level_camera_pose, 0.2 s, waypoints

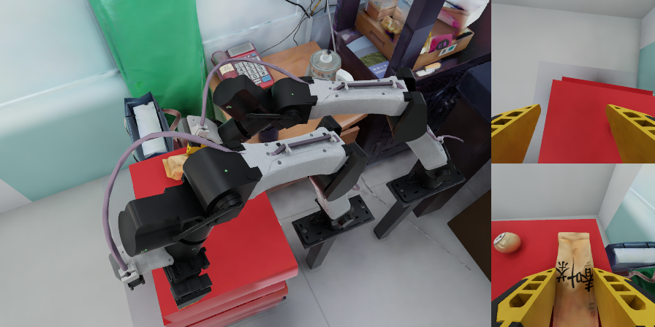R -134 635 381, -80 54 -26, -31 -1 95, 44. L -154 589 141, -42 88 -24, -50 0 87, 90. Camera 916, -3 86 51, 100 4 0
R466659345420554474469499595044 L461647285458588476450500587090

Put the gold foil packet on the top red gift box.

R466660343421555472467500594041
